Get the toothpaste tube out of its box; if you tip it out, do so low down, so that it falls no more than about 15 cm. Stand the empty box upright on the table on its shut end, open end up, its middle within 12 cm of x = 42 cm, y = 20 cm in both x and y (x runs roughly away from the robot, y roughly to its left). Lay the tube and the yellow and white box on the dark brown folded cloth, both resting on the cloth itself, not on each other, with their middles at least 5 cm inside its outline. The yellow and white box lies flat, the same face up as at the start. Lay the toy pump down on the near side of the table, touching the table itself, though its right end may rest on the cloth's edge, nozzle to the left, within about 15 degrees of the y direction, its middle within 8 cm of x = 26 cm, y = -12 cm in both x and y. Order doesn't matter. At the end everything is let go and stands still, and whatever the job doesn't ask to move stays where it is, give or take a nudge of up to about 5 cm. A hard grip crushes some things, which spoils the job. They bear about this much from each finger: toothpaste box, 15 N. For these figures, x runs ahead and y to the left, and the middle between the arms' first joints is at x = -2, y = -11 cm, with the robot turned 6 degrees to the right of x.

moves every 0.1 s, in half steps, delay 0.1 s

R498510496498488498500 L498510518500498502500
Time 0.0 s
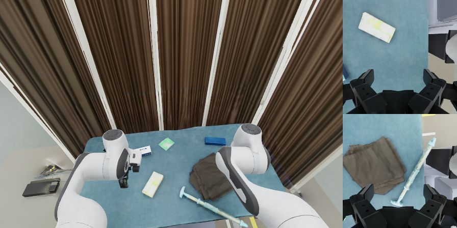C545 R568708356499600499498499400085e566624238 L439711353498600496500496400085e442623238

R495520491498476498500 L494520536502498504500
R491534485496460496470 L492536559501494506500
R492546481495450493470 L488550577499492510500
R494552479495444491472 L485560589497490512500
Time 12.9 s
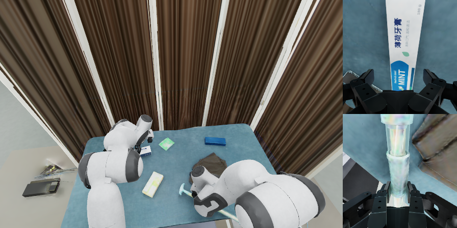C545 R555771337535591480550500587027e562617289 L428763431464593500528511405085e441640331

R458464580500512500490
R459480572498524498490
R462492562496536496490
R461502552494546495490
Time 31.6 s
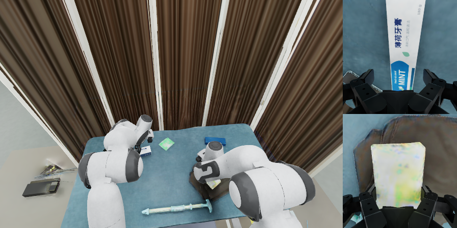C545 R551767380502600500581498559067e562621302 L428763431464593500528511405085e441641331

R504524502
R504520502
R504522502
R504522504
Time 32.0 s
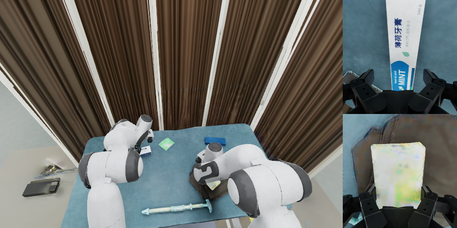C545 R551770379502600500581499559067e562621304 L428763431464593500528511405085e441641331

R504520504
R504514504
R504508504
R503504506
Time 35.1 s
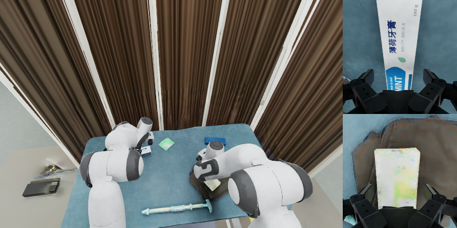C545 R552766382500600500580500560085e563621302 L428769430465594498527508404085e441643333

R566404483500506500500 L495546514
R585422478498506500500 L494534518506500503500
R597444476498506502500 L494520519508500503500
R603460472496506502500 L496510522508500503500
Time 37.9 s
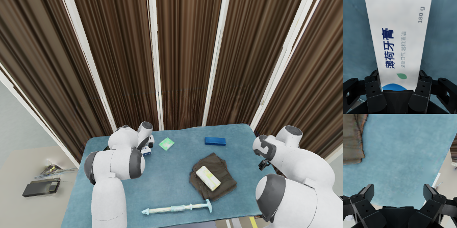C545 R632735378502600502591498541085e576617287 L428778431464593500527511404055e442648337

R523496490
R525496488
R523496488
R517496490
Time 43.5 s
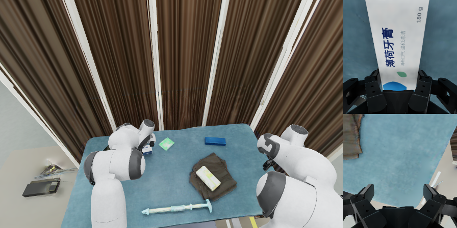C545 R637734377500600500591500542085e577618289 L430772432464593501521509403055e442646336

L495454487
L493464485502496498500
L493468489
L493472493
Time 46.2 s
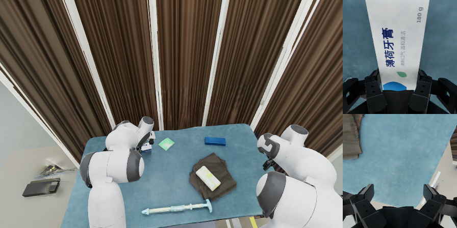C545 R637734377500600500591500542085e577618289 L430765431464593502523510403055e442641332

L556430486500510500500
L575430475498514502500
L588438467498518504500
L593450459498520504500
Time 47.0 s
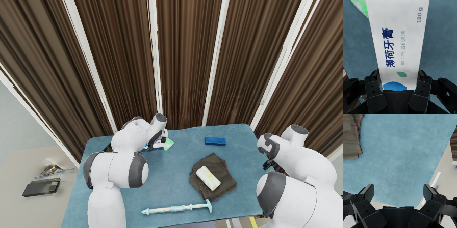C545 R637734377500600500591500542085e577618289 L455755431467594508507511401055e448636326

L580476462499528508500
L580476464501528510500
L578474466501530510500
L578474468503530510500
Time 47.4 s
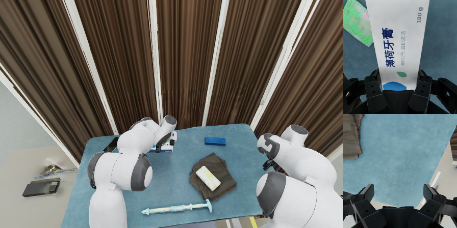C545 R637734377500600500591500542085e577618289 L470755428469595511494510401055e452636325

L576476467503532512500
L575476469503532512500
L575476469505532513500
L575476471505532511500
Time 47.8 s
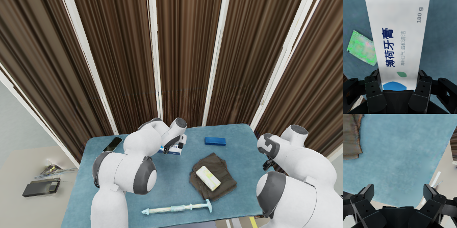C545 R637734377500600500591500542085e577618289 L485754425470594516479510403055e456635324

L575478475505532511500
L577478478505532511500
L578478482507532511500
L582480486507532511500
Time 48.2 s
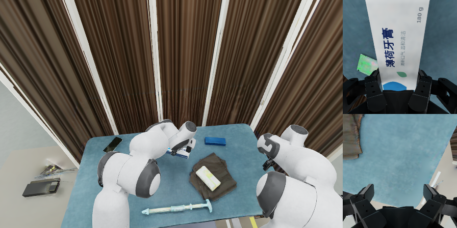C545 R637734377500600500591500542085e577618288 L498753421472594520465509407055e459635322

L584484488509532511500
L583488490507532511500
L585492493507532511500
L589496495507532511500
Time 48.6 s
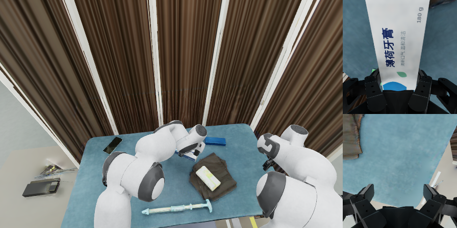C545 R637734377500600500591500542085e577618288 L512751418474593526451510413055e463636321

L589500497507530511500
L591502497507530511500
L591502497509528511500
L591500499509528511500
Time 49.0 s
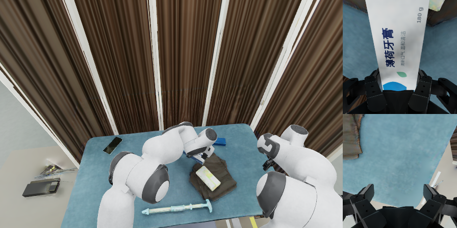C545 R637734377500600500591500542085e577618288 L527751416477592530439511422055e468638322

L589504499509528511500
L589510499509526511500
L587514499509526511500
L583526498509524511500
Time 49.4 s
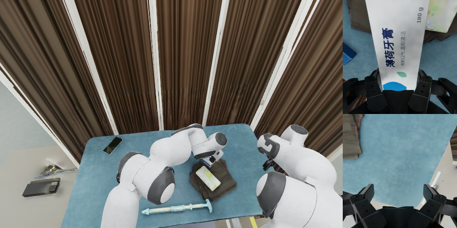C545 R637734377500600500591500542085e577618288 L541752414481592535429512431055e473641323

L578536500509522511500
L562542502507518511500
L548546505507516511500
L533534507513512513500
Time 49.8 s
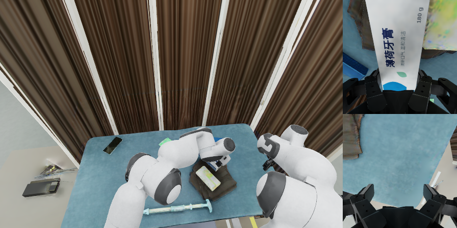C545 R637734377500600500591500542085e577618288 L553758412483591538422511438055e478647325

L525522507518508516500
L520504500528504521500
L517490494536500526500
L515478491538498526500
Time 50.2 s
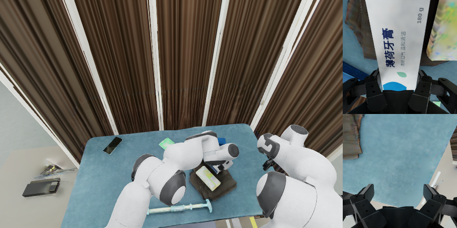C545 R637734377500600500591500542085e577618288 L557763411480588543419509442055e483651325

L515474491536498524500
L510472497532500519500
L506472505530500517500
L501474508528500517500
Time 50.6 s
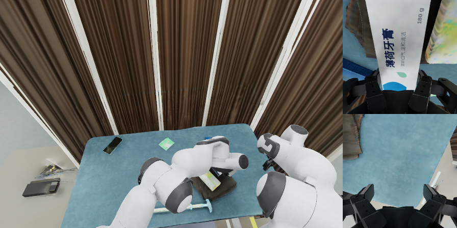C545 R637734377500600500591500542085e577618288 L559761407472580553418508443055e489652321

L501474508528498517500
L503474506528498517500
L508472505531500515500
L510472503531500515500
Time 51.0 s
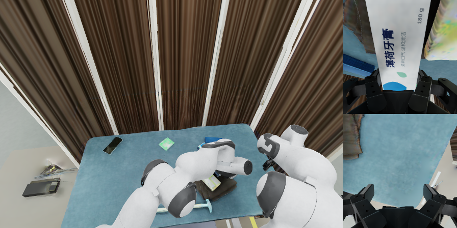C545 R637734377500600500591500542085e577618288 L560759406466574559418507444055e492652318

L508472503531500515500
L508470503531500515500
L508470505531500515500
L510468505531500515500
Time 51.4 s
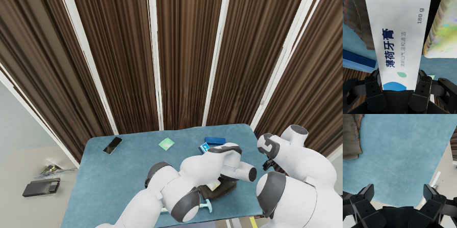C545 R637734377500600500591500542085e577618288 L561758405462566565417507444055e495653316

L510468505531500515500
L507472507527502513500
L507476511521502508500
L503480512518502506500
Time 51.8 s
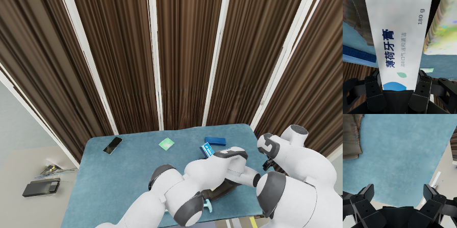C545 R637734377500600500591500542085e577618288 L562756403459559569417505445055e497655314

L500480516516500504500
L500478516516500504500
L501478514516500504500
L503482508514500501500
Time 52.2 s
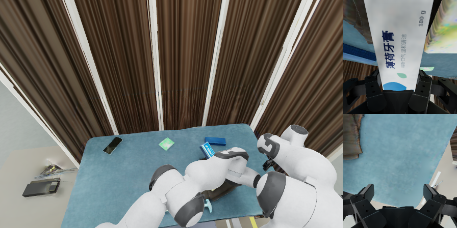C545 R637734377500600500591500542085e577618288 L561755404458557570417506445055e498655313

L504490502510500501500
L504496498
hold
hold
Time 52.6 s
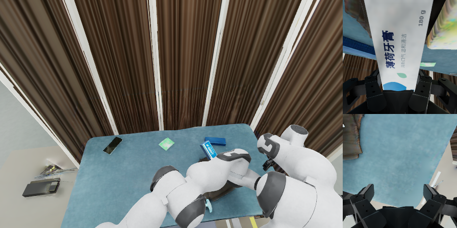C545 R637734377500600500591500542085e577618288 L562753405458553573416508446055e499655312

L498502504
L498502504
hold
hold
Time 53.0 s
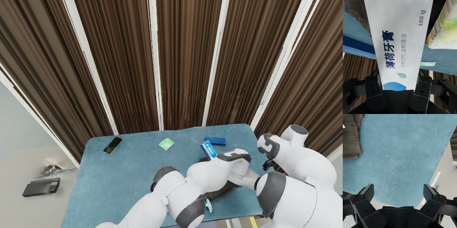C545 R637734377500600500591500542085e577618288 L562753405457553574417508446055e499656312

hold
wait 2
L491490511
L481478524498498498500
L465472547493498493500
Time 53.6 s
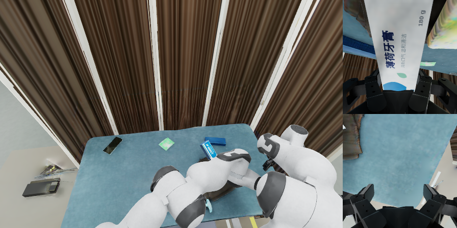C545 R637734377500600500591500542085e577618288 L562753406457553574417509445055e499656313

L451470563487500491500
L443470571481502488500
L436476572479502486500
L433484566477502486500
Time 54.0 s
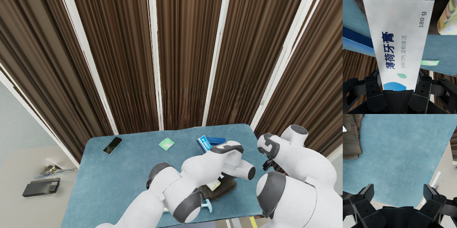C545 R637734377500600500591500542085e577618288 L556750417458556572418511444055e495654317

L434494556475502485500
L437506548473502485500
L439514546473500485500
L441518546473500485500
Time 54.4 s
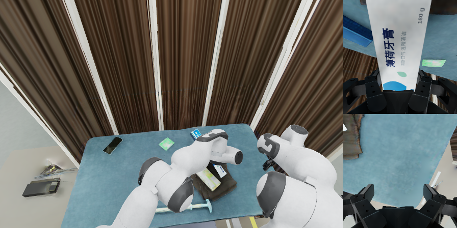C545 R637734377500600500591500542085e577618288 L546750430462564567418511444055e488653322

L445518549475500485500
L448518555479502486500
L454518558481502486500
L458516562483502488500
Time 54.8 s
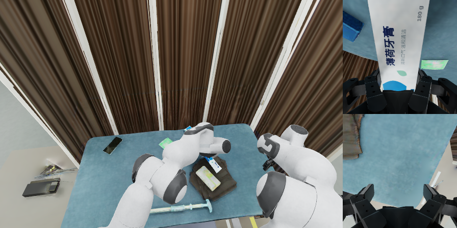C545 R637734377500600500591500542085e577618288 L536752439465571561419510442055e482653328

L459514564485502488500
L457496532483500486500
L452480497480498482500
L447464469474496477500
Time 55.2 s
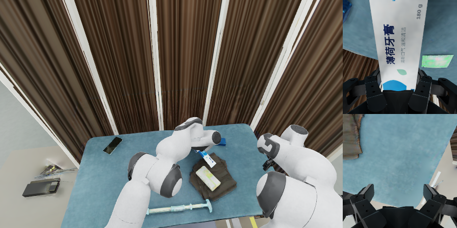C545 R637734377500600500591500542085e577618288 L527753448467575557420510441055e477654332

L441450448469494473500
L430442433465494470500
L421440424465492468500
L418448419465492466500
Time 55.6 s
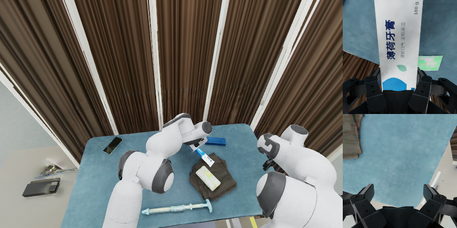C545 R637734377500600500591500542085e577618288 L518749446474585545424510436055e469649332

L418456417465492466500
L420466418463492464500
L422470418463492464500
L424472420466490462500
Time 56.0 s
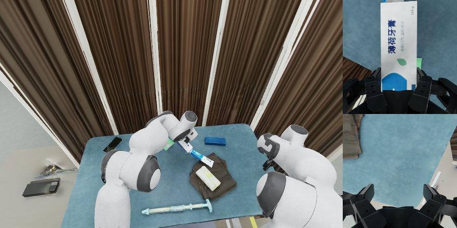C545 R637734377500600500591500542085e577618288 L505743439485595527430510429055e457640328

L423472422468490461500
L422474420466488460500
L422476418466488462500
L422480418466488462500
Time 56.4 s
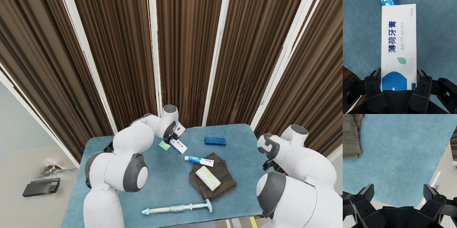C545 R637734377500600500591500542085e577618288 L492740432503599510437510423055e447634324

L426482420466488460500
L427484422468488459500
L427486424470488457500
L429488427472488457500
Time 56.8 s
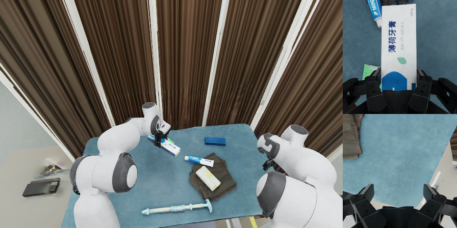C545 R637734377500600500591500542085e577618288 L479739424522597494444507417055e439632321

L431488427472488455500
L433488429472486455500
L435488431474486455500
L436488435476486455500
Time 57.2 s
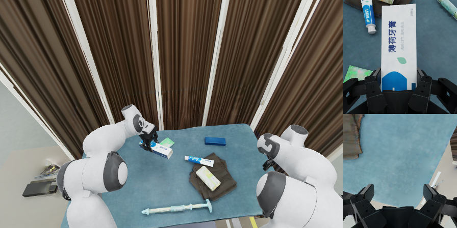C545 R637734377500600500591500542085e577618288 L466738416542589481451504413055e431631319

L438490439476486455500
L437494445479486454500
L437498449481486452500
L438506456483484452500
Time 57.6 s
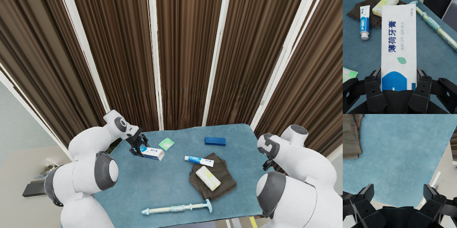C545 R637734377500600500591500542085e577618288 L453737406559576473457501410055e423632318

L438510460483484452500
L441520464483484452500
L446524472487486454500
L467518487492488463500
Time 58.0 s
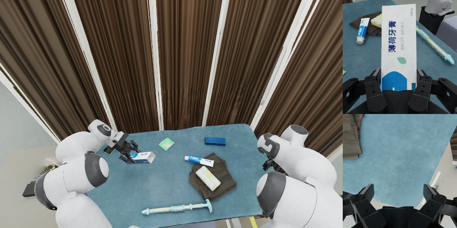C545 R637734377500600500591500542085e577618288 L440739398574561470464498407055e414636318

L478520496493490467500
L488518501495490471500
L494512503496492476500
L494512503498492480500
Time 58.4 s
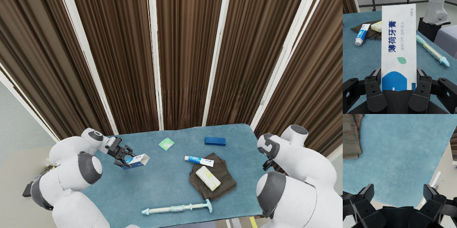C545 R637734377500600500591500542085e577618288 L434744394581550470467497406055e407641321

L494508503500492482500
L496506504502492484500
L498504504502494484500
L501498506503494486500
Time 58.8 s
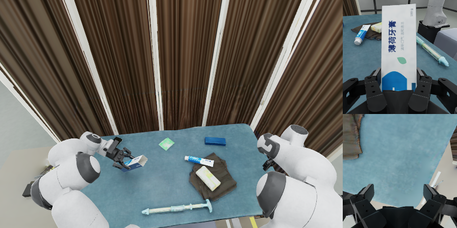C545 R637734377500600500591500542085e577618288 L432748393584546470468496405055e404645323

L501500508503494486500
L499500506503494488500
L497502506503494488500
L500500504505494490500
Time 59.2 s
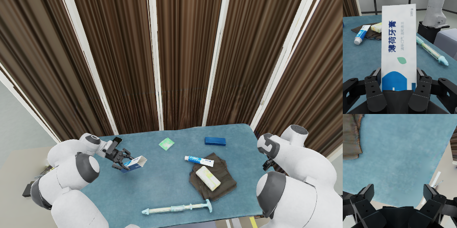C545 R637734377500600500591500542085e577618288 L431749393584544470468496405055e403646323

L501498506505496490500
L503494506505496490500
L505494507503496490500
L505494507503496490500
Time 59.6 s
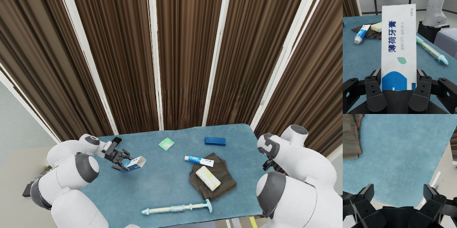C545 R637734377500600500591500542085e577618288 L430750393585544470469496405055e402646323

L505494507503496490500
L505494509503496492500
L503494506503496494500
L504496504
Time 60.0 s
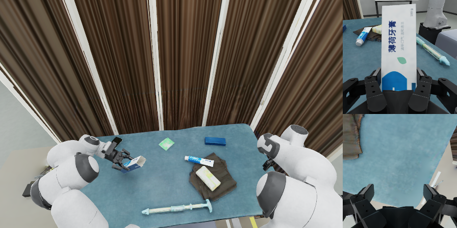C545 R637734377500600500591500542085e577618288 L431750393586542471469498405055e402647323

hold
hold
hold
hold
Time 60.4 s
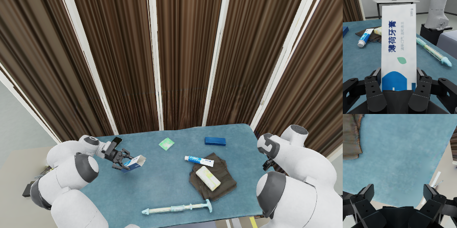C545 R637734377500600500591500542085e577618288 L431749394587541473470499405055e402647323

R483504506500496500477 L501506508509498507500
R464510514500494500477 L500512518519496512500
R439516522500488498480 L500526536523492526500
R421522530498484498494 L503534547524488541500
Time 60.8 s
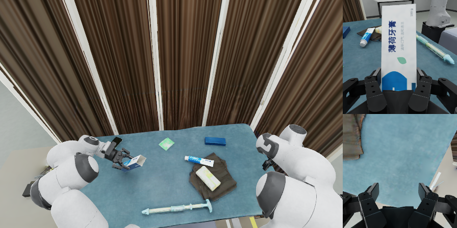C545 R635735378500600500590500543065e577618289 L430751396587543475471503404055e402647323

R410524533498482496500 L511538547523488553500
R408526533499482494500 L516536544520488556500
R412526531499482494500 L514538536518488560500
R417526530499480494500 L509540529514488562500
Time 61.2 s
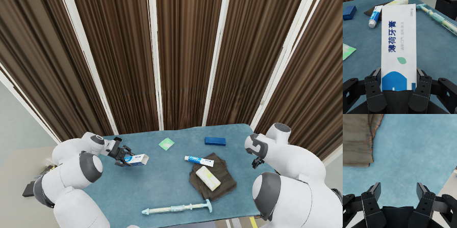C545 R621738383501600499586500551062e575618290 L430758406577563487476510403055e407644324

R421526530499480494500 L502546520514490564500
R422528532499478492500 L495552512511492565500
R422530534497478492500 L492558503511494565500
R422532536497478492500 L492558499511496565500
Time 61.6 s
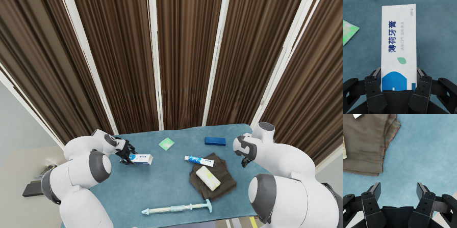C545 R607740387503600499580498560062e573618291 L432766413558582498480511403055e416639324

R422536538497478494500 L491548493511498565500
R422538540497478494500 L491534489511500565500
R424540541495476491500 L491512487513502566500
R423540543495476491500 L493492487516502564500
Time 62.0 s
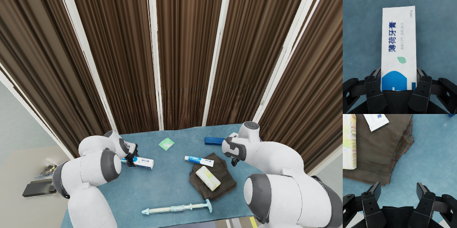C545 R594744391505600499572498569062e570618294 L432776414532595502479510403055e425638326

R423538546495476491500 L493486485518502564500
R423536550495478493500 L496486483518502562500
R424536553495478493500 L498486484516502556500
R424538553495478493500 L502486484515504548500
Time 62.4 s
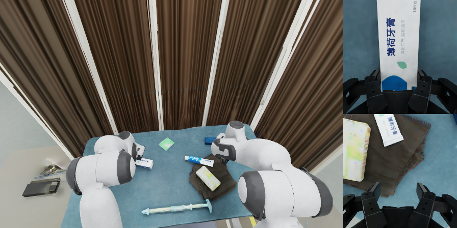C545 R580747396507600498563497578062e568619299 L431777414501600508476508403055e437636326

R422538552495478493500 L503486486514504540500
R420540552495478493500 L505486488513504535500
R418538552495478493500 L505488492511504529500
R418538552495478493500 L509492495512504523500
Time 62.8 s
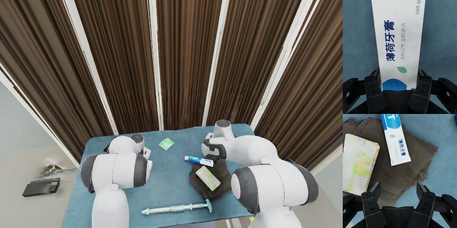C545 R567751401509600497553497585062e565622305 L431776412479597512475507403055e449635325

R418538552493478493500 L508496499511504515500
R419538550493480493500 L508500499507504507500
R419538550493480493500 L507492495505504492500
R417538550493482493500 L503482490500506480500
